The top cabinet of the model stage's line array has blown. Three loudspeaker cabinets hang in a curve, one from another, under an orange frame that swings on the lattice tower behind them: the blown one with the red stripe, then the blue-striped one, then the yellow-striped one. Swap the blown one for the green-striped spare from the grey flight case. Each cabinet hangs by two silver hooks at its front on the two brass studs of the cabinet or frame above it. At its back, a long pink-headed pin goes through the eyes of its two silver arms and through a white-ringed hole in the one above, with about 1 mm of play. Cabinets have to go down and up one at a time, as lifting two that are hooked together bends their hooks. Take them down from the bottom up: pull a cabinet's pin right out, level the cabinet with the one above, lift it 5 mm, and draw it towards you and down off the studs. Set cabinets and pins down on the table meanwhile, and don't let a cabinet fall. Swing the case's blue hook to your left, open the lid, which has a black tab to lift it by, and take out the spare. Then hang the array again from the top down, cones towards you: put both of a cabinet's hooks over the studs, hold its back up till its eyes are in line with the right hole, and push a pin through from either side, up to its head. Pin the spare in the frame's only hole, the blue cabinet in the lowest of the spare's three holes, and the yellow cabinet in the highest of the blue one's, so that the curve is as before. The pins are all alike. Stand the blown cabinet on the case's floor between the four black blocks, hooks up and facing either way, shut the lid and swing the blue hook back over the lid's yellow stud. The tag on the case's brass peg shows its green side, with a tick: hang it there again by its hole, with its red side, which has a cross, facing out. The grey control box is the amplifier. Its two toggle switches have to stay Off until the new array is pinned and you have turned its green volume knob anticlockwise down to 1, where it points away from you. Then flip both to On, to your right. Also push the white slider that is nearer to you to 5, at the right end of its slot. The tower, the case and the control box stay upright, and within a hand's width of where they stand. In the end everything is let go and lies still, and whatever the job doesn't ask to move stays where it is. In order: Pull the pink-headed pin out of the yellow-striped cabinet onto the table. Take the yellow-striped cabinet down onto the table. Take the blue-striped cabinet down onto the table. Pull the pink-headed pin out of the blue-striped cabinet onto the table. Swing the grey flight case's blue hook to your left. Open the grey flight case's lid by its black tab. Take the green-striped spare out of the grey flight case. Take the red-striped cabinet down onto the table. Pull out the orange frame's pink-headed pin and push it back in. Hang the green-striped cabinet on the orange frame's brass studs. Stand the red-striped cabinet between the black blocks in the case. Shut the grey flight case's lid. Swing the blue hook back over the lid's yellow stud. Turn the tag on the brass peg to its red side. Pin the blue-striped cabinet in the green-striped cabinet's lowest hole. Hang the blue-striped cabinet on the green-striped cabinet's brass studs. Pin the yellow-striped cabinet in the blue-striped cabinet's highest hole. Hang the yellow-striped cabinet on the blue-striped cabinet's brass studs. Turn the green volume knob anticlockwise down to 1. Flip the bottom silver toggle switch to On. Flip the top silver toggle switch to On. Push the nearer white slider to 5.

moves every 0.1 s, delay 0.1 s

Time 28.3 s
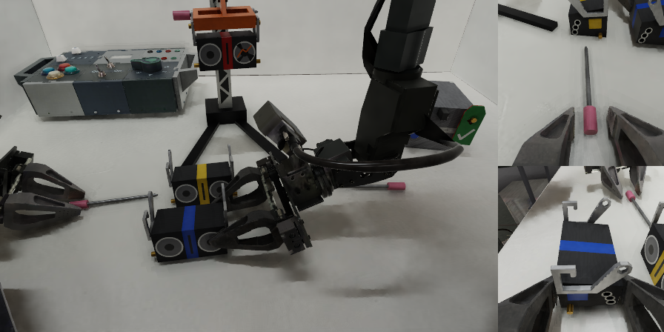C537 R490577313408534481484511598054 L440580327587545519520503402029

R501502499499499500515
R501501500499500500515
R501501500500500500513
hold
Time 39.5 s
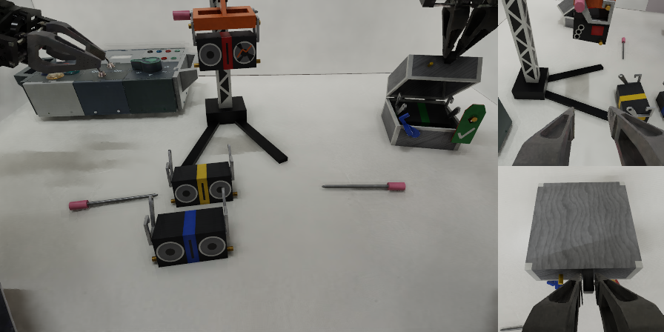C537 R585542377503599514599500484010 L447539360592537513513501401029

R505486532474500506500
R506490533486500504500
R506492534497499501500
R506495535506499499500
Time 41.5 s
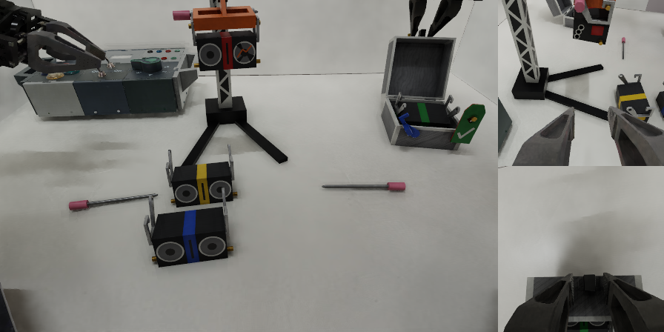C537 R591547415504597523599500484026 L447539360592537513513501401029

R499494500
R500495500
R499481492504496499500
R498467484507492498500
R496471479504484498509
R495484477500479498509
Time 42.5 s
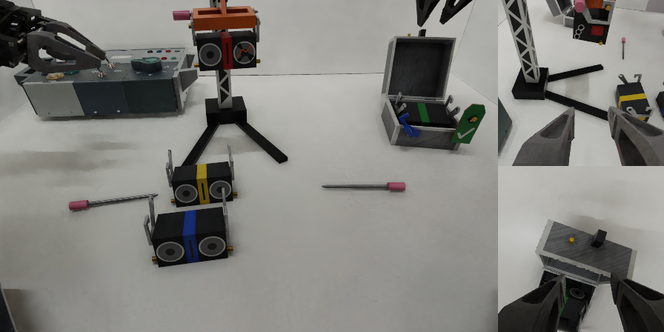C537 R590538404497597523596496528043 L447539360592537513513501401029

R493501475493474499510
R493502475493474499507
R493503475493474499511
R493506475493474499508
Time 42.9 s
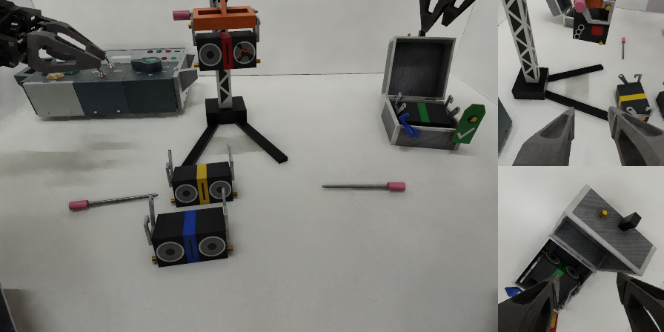C537 R589538397494599514581496559055 L447539360592537513513501401029

R493509476493474499511
R493512476493474499508
R493518477492474499505
R492523478492474499500
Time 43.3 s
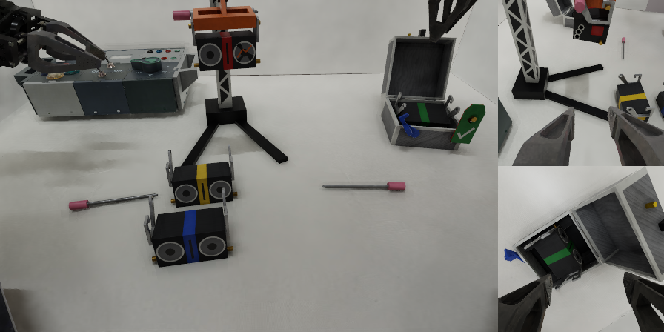C537 R589541391493600505557499582066 L447539360592537513513501401029

R492532479491475499500
R491542480489475500500
R492550479488476500500
R493552479488476500500
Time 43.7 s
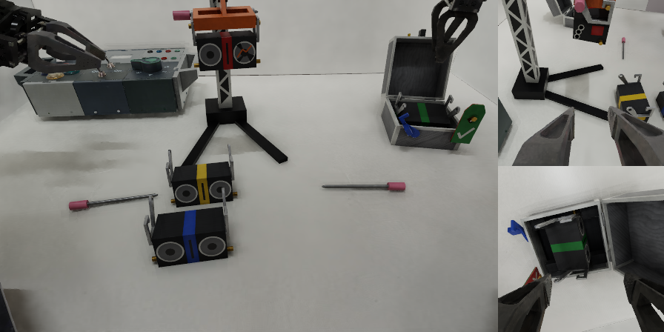C537 R588551386495600495529507595066 L447539360592537513513501401029

R494537484492484500500
R494522489495492500500
R495512492496498500500
R495510493496499500500
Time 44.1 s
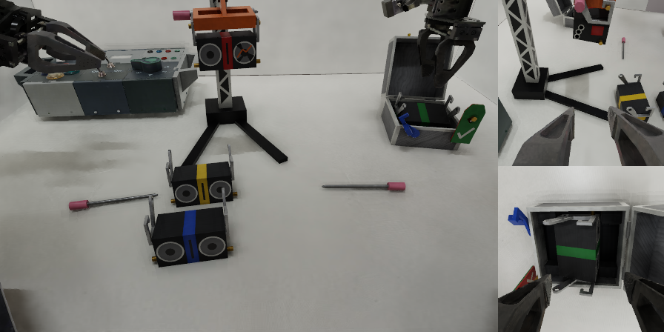C537 R587557384497599490517510598066 L447539360592537513513501401029

R495510493496499501500
R495509494497499501500
R496507494
R497505496
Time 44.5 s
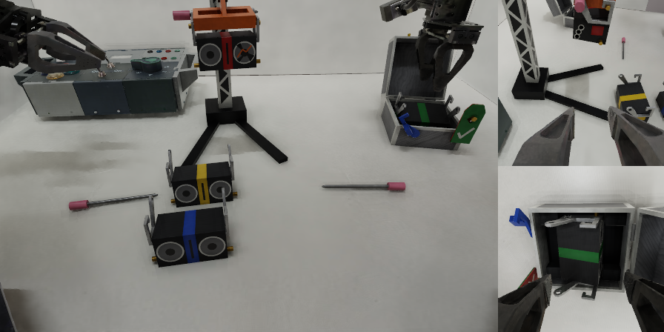C537 R587559383497599488516513598066 L447539360592537513513501401029

R498503497
hold
hold
hold
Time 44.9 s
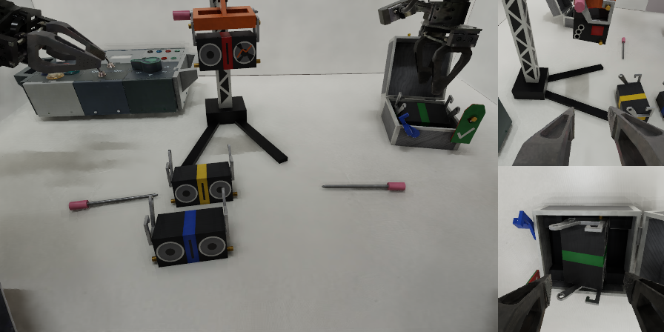C537 R586560382496599487516514598066 L447539360592537513513501401029

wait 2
R499507496508500498500
R499512493516500496500
R499511494521499494500
R500508495522500494500
R501510499515500496500
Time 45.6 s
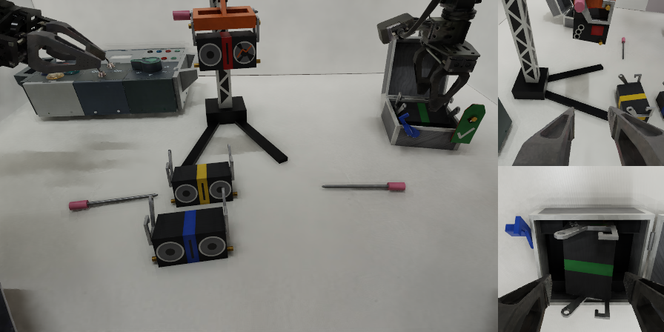C537 R585566379501600505515495599066 L447539360592537513513501401029

R501512502508500498500
R503514503503501499500
R503517503
R502519503
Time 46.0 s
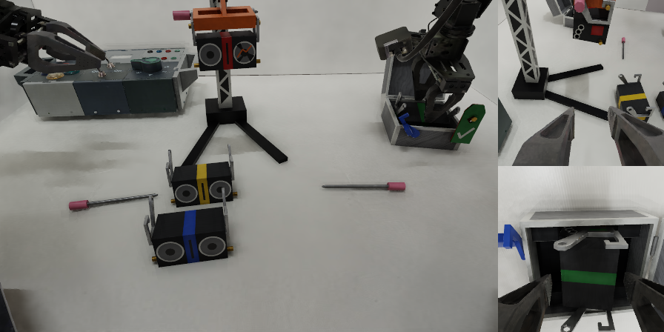C537 R586571380502599512514488598066 L447539360592537513513501401029

R503519503
R502512503
R502505503
R503500504502501500492
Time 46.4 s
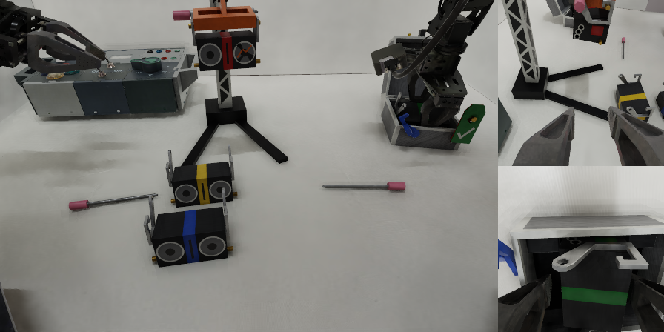C537 R585576380502599511514488598066 L447539360592537513513501401029

R503499503502501500492
R502498503501501500494
R503499502
R502499502
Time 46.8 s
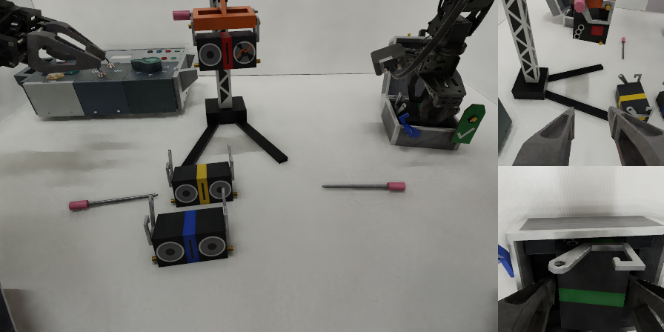C537 R585576380502599512514487598059 L447539360592537513513501401029

R502499502
R502499502
R502499502501501500460
R502499502501501500460
R501499501500500500460
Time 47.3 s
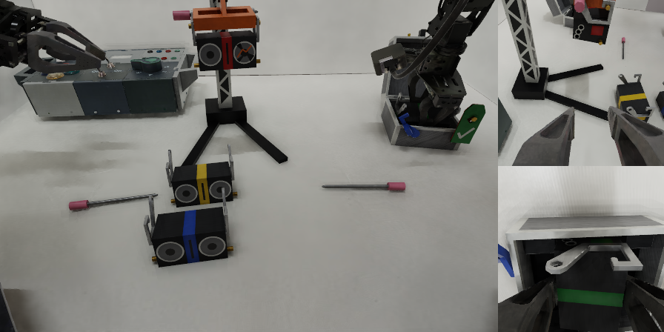C537 R586576380502599512514487598054 L447539360592537513513501401029

R500499501500500500460
R500499501500500500460
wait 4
R500493501
R499488500
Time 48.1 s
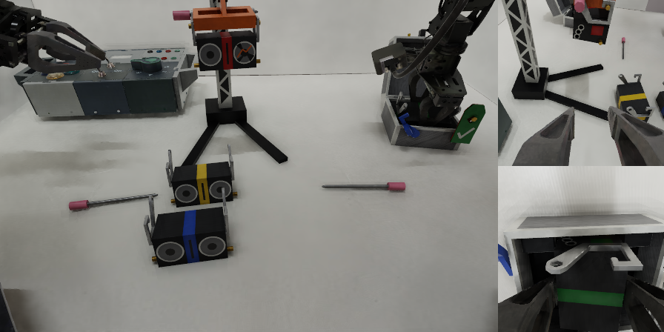C537 R586576380502599512514488598054 L447539360592537513513501401029

R499475501
R498463502
R498452503
R497446503
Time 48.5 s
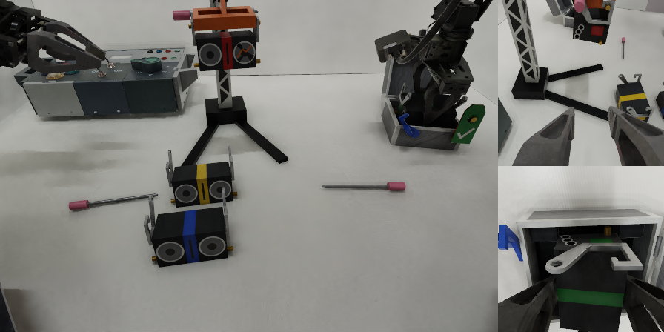C537 R586567380502599511516489598054 L447539360592537513513501401029

R494446499502504499490
R490451495502509499490
R477467484502524500490
R468482475502536500490
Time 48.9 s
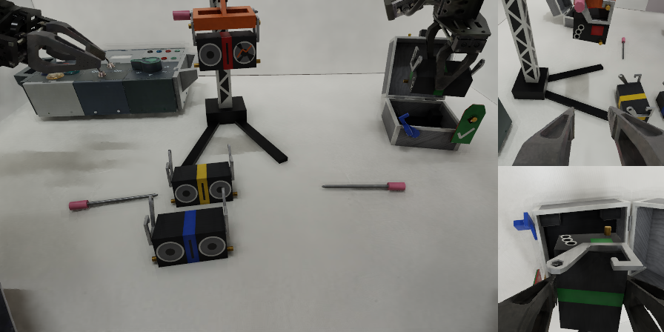C537 R584551377505599512532487594054 L447539360592537513513501401029

R463493465501542500490
R462498461499542500490
R462499462499543500490
R463502461499544500490
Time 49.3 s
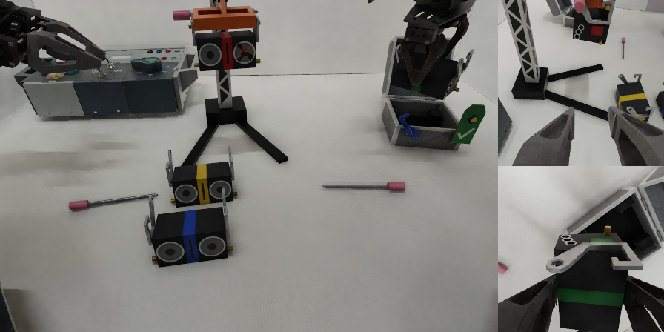C537 R571549365510599508579487561054 L447539360592537513513501401029

R461505462499543499490
R461507462499543499490
R460509463499543499490
R460510463499543499490
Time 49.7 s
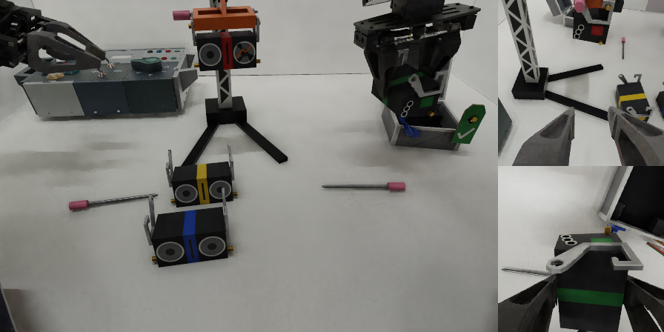C537 R557551353513599502599487506054 L447539360592537513513501401029

R459512464498543499490
R459514466498544499490
R458520470498544499490
R458523473497544499490
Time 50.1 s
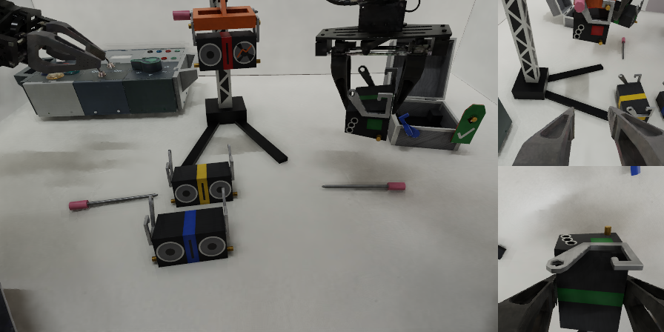C537 R541554343511599495585488449054 L447539360592537513513501401029

R456524477497544499490
R454524482499544499490
R454524486500542500490
R455524486500540500490
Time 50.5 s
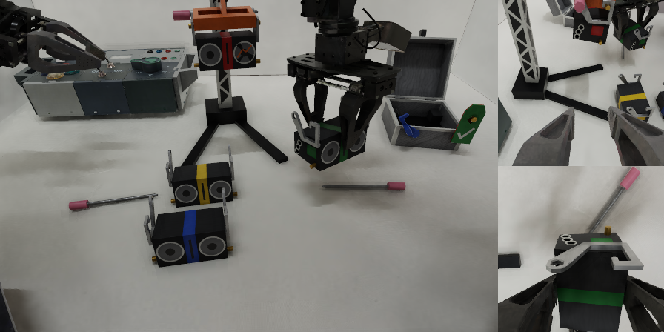C537 R525562337506599488543486411054 L447539360592537513513501401029

R465525491499526500490
R474527495499513500490
R482527498499504499490
R486526499
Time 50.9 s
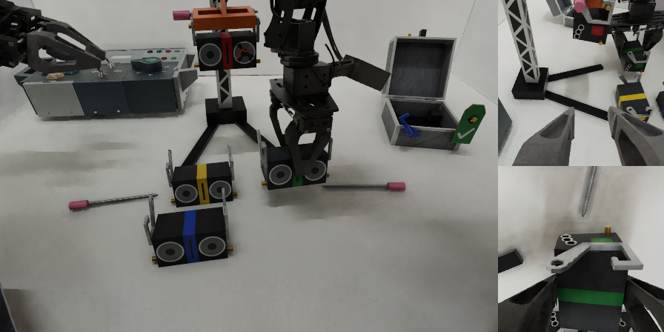C537 R515571336503599487519486403054 L447539360592537513513501401029

R491520498
R495514497
R498508497
R499504497
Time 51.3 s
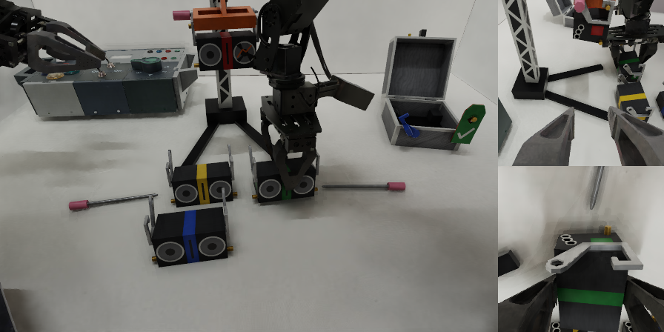C537 R513576336503599486518486403054 L447539360592537513513501401029

R499502497500499500515
R499502497500499500515
R500502496500499499513
R500502496
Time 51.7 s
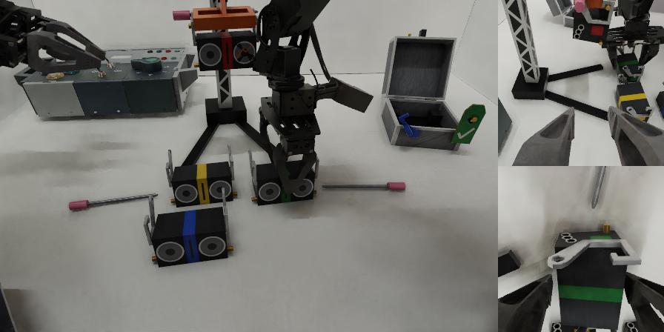C537 R512576336503599487518487403066 L447539360592537513513501401029

R500501496
R501501497
R501501498
R502501498
